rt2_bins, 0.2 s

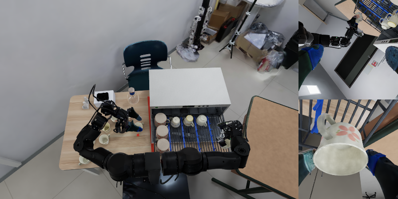R 141 -462 170, -17 -7 -98, 33 -94 1, 66. L 219 55 390, -30 -80 -52, 84 3 -54, 90. Camera -129 16 1263, 50 -2 -87, -7 -100 -2

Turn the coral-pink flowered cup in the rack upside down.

0 136 160 139 132 109 161 185 147 110 144 145 95 120 0
